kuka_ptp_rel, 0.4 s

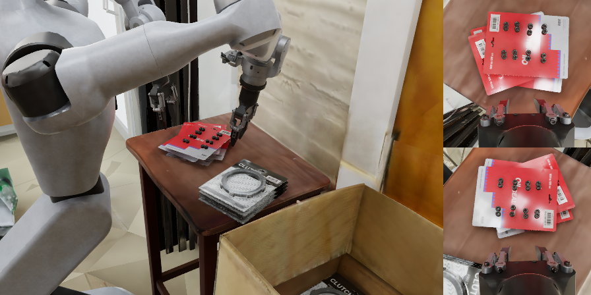R joints -132 -85 90 80 43 -9 -67, 425 92 53, -17 15 -98, 66 75 0, 47. L joints 77 61 -20 -142 -117 19 0, 260 240 53, 12 -11 -99, -66 -75 0, 48. Camera 98 -925 651, 23 83 -50, 96 -26 1

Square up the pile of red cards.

R: PTP_REL {A1 -2.63, A2 0.51, A3 1.94, A4 -0.43, A5 -3.09, A6 -0.56, A7 -0.78}
R: GRIP(46.1)
L: PTP_REL {A1 2.45, A2 -0.92, A3 0.07, A4 -0.04, A5 0.88, A6 -1.83, A7 -2.22}
L: GRIP(47.5)
